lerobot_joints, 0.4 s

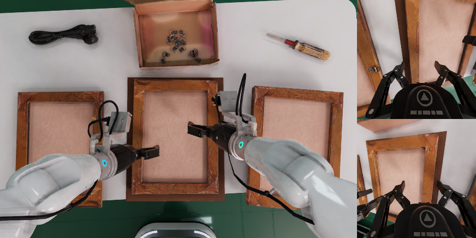R joints 89 -67 -76 65 -113 -58 129, 492 -96 25, 24 25 -94, 5 -97 -25, 100. L joints -90 64 79 -74 110 65 -136, 421 92 26, 12 -25 -96, -3 -97 25, 94. Camera 447 -6 856, 7 -1 -100, 0 -100 1
{"right_j1.pos": 89.3, "right_j2.pos": -67.2, "right_j3.pos": -75.6, "right_j4.pos": 65.3, "right_j5.pos": -113.5, "right_j6.pos": -58.4, "right_j7.pos": 128.8, "right_grip.pos": 97, "left_j1.pos": -90.4, "left_j2.pos": 63.6, "left_j3.pos": 79.4, "left_j4.pos": -74.2, "left_j5.pos": 110.3, "left_j6.pos": 65.2, "left_j7.pos": -135.9, "left_grip.pos": 91}

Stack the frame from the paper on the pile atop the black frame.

{"right_j1.pos": 88.4, "right_j2.pos": -70.1, "right_j3.pos": -75.9, "right_j4.pos": 63.7, "right_j5.pos": -114.7, "right_j6.pos": -57.4, "right_j7.pos": 129.6, "right_grip.pos": 97, "left_j1.pos": -89.6, "left_j2.pos": 66.1, "left_j3.pos": 79.4, "left_j4.pos": -71.7, "left_j5.pos": 110.6, "left_j6.pos": 63.8, "left_j7.pos": -135.7, "left_grip.pos": 92}
